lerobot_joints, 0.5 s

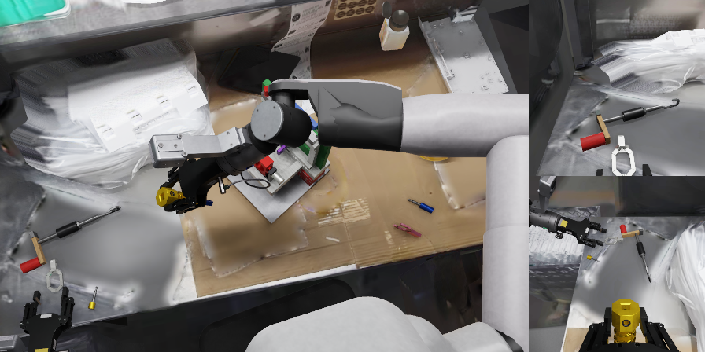R joints 84 30 -95 -95 74 32 23, 395 130 214, 1 76 -66, 99 -9 -9, 32. L joints 26 81 43 -90 -69 -47 1, 338 427 23, 91 -22 -36, -23 -97 1, 49. Camera 108 61 1099, 29 -10 -95, -34 -94 0
{"right_j1.pos": 84.1, "right_j2.pos": 29.9, "right_j3.pos": -94.8, "right_j4.pos": -95.0, "right_j5.pos": 73.8, "right_j6.pos": 31.7, "right_j7.pos": 23.2, "right_grip.pos": 45, "left_j1.pos": 26.0, "left_j2.pos": 80.8, "left_j3.pos": 43.3, "left_j4.pos": -90.1, "left_j5.pos": -69.4, "left_j6.pos": -47.3, "left_j7.pos": 0.8, "left_grip.pos": 70}

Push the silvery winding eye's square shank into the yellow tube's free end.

{"right_j1.pos": 84.1, "right_j2.pos": 29.9, "right_j3.pos": -94.8, "right_j4.pos": -95.0, "right_j5.pos": 73.8, "right_j6.pos": 31.7, "right_j7.pos": 23.2, "right_grip.pos": 0, "left_j1.pos": 22.6, "left_j2.pos": 77.3, "left_j3.pos": 42.2, "left_j4.pos": -89.0, "left_j5.pos": -67.8, "left_j6.pos": -42.5, "left_j7.pos": 1.3, "left_grip.pos": 70}
